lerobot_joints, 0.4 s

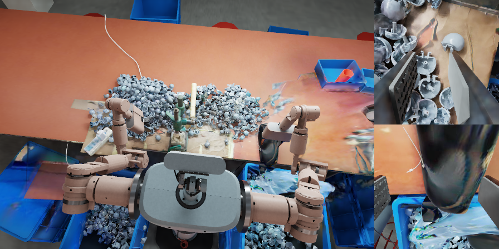R joints -54 65 90 -102 30 138 9, 424 -426 123, -1 -1 -100, -3 -100 1, 82. L joints -118 -105 88 -110 -13 127 62, 453 281 95, 13 -42 -90, -96 -27 -2, 28. Camera -146 12 1259, 49 3 -87, 11 -99 2
{"right_j1.pos": -54.0, "right_j2.pos": 64.5, "right_j3.pos": 90.2, "right_j4.pos": -102.3, "right_j5.pos": 30.0, "right_j6.pos": 137.6, "right_j7.pos": 9.0, "right_grip.pos": 100, "left_j1.pos": -117.7, "left_j2.pos": -104.7, "left_j3.pos": 88.4, "left_j4.pos": -109.7, "left_j5.pos": -12.7, "left_j6.pos": 127.1, "left_j7.pos": 61.8, "left_grip.pos": 34}

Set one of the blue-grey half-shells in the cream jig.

{"right_j1.pos": -54.0, "right_j2.pos": 64.5, "right_j3.pos": 90.2, "right_j4.pos": -102.3, "right_j5.pos": 30.0, "right_j6.pos": 137.6, "right_j7.pos": 9.0, "right_grip.pos": 100, "left_j1.pos": -115.0, "left_j2.pos": -101.2, "left_j3.pos": 91.7, "left_j4.pos": -109.9, "left_j5.pos": -16.5, "left_j6.pos": 123.0, "left_j7.pos": 61.1, "left_grip.pos": 15}
